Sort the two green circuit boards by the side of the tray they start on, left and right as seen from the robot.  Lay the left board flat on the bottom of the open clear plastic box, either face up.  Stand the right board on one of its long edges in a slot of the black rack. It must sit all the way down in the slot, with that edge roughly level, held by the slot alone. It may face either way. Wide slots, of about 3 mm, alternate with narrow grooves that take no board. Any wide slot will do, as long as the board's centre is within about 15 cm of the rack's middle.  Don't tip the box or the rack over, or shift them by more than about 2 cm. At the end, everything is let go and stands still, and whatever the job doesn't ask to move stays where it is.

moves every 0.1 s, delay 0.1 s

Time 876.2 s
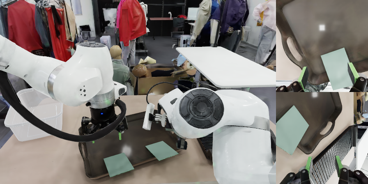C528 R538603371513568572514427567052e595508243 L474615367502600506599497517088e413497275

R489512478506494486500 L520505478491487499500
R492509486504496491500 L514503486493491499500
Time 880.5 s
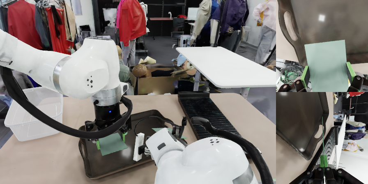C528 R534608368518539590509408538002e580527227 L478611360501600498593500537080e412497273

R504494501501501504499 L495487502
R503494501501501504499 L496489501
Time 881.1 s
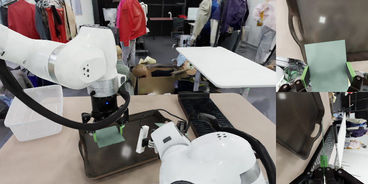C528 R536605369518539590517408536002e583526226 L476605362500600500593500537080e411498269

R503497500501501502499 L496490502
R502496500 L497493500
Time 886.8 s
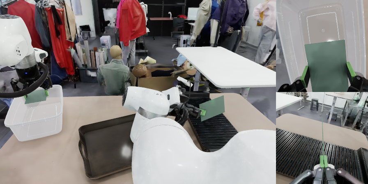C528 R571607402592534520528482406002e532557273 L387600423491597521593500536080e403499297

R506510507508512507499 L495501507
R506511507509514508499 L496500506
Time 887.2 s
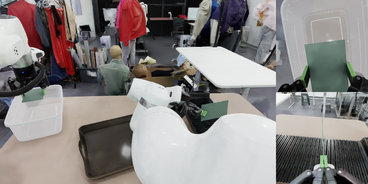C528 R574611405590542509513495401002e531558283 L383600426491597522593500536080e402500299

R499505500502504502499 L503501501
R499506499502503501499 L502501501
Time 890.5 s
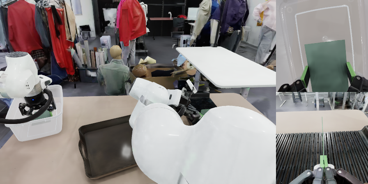C528 R575617406589546502503499400002e530560289 L384632428492597522593499536080e400506316

L499505500
L499504500
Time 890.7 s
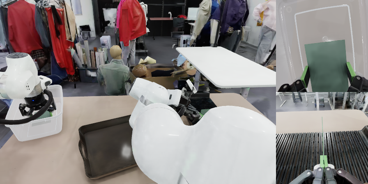C528 R575617407589546502503499400002e530560289 L384633427492597522593499536080e400507316

L499502501
hold
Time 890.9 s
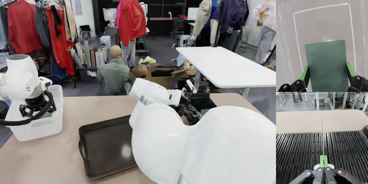C528 R575617407589546502503499400002e530560289 L384634428492597522593499536080e400507317

hold
hold
hold
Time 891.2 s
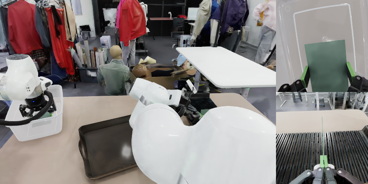C528 R575618407589546503503499400002e530560289 L384634428492597522593499536080e400507317

hold
hold
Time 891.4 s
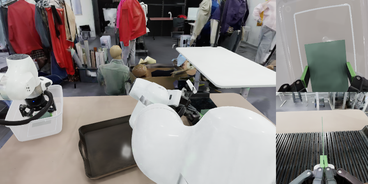C528 R575618407589546503503499400002e530560289 L383634428492597522593500536080e400507317

R500501500 L500499500500500501514
L500499500500500501508
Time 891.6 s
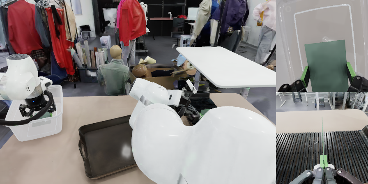C528 R575618407589546503503499400002e530560289 L383634428492597522593500536080e400507317

R500503500 L500499500500500500508
R500504500
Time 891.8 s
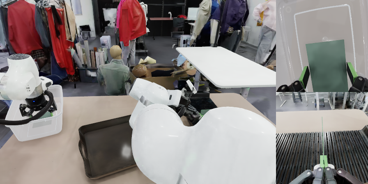C528 R575618407589546503503499400002e530560289 L383634428491597522593500536086e400507317

R500504501 L500493499
R500503501500500501499 L501487499
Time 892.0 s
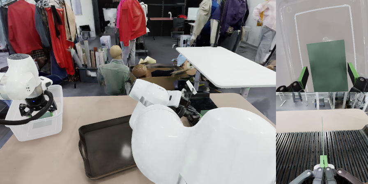C528 R575619407589546503503499400002e530560289 L383634428491597522593500536088e400507317

R500503500500500502499 L501474499
R501503500500500503499 L501467499
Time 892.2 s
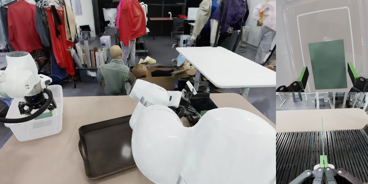C528 R575619407589546503503499400002e530560289 L383630428491597522593500536088e400506315

R501502500500499503499 L501472499
R501502500 L501473498
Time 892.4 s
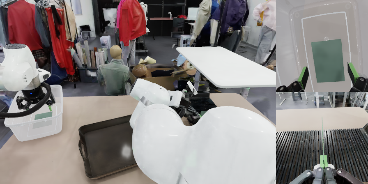C528 R575620407588548502503499400002e530560289 L383623428491597522593500536088e401504311

R501502500500500502499 L502472499
R501503500 L501467499
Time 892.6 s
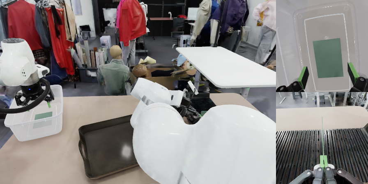C528 R575620407587549503504499400002e530559289 L383618428491597522593500536088e401503308

R500503500 L502472499
R500502500 L501481500
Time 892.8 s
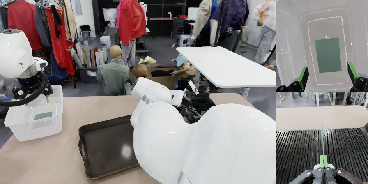C528 R575620407587550503503499400002e531559289 L383610428491597522593500536088e402502305

R500502500 L502485500
R500502500 L501486499
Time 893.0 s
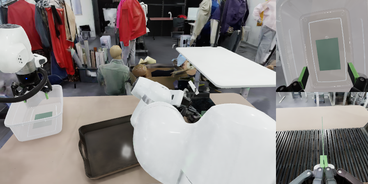C528 R575620407587550503503499400002e531559289 L383607428491597522593500536088e402501303

R500502500 L501488499
R500502500 L501492500
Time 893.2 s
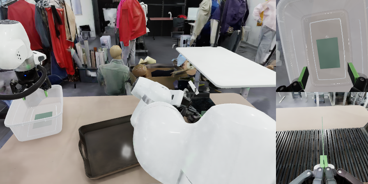C528 R575620407587550503503499400002e531559289 L383604428491597522593500536088e402501302

R500502500 L501493500
R500502500 L502493499
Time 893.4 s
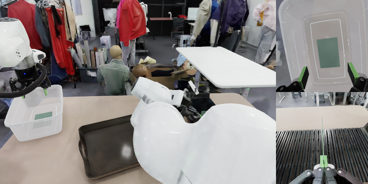C528 R575620407587550503503499400002e531559289 L383602428491597522593500536088e402500301

R500502500 L502493499
R500502500 L501493499
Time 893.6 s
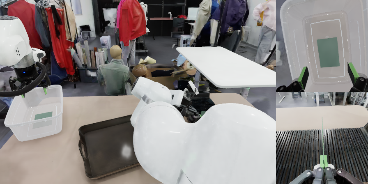C528 R575620407587550502503499400002e531559289 L383601428491597522593500536088e402500301

R500502500 L501495500
R500502500 L501497500
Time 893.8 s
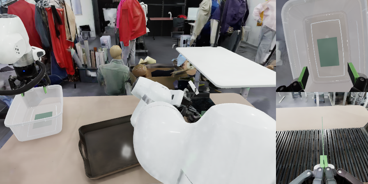C528 R575620407587550502503499400002e531559289 L383599428491597522593500536088e402500300

R500502499
R500502499
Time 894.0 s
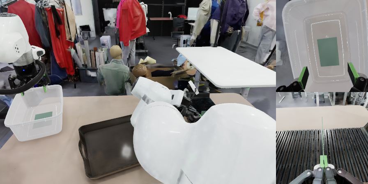C528 R575620407587550502503499400002e531559289 L383599428491597522593500536088e402500300

R500502499
R500502499
R500502499
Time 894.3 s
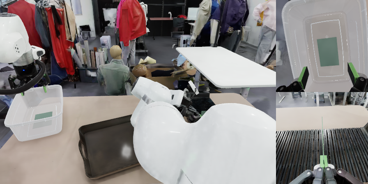C528 R575620407587550502503499400002e531559289 L383599428491597522593500536088e402500300

R500502499
R500502499
